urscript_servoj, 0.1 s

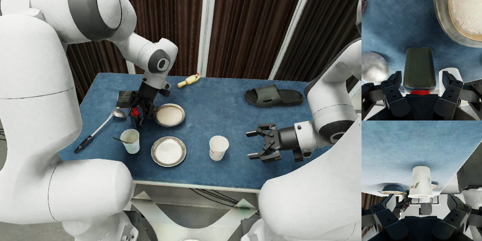R joints 3 5 -29 -161 64 112 -31, 290 -199 99, 8 86 -50, -100 9 0, 85. L joints 8 30 -20 -118 28 106 -35, 426 238 57, -51 41 -76, -64 -76 1, 68. Camera -149 17 746, 64 4 -77, 6 -100 0
servoj([0.0564, 0.0829, -0.5016, -2.8167, 1.1148, 1.9589, -0.5434]) # right
rq_move(0) # right
servoj([0.1381, 0.5215, -0.3404, -2.0659, 0.4818, 1.8416, -0.6022]) # left
rq_move(52) # left

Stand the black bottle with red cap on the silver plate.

servoj([0.1467, 0.5147, -0.3400, -2.0782, 0.4833, 1.8657, -0.6179]) # left
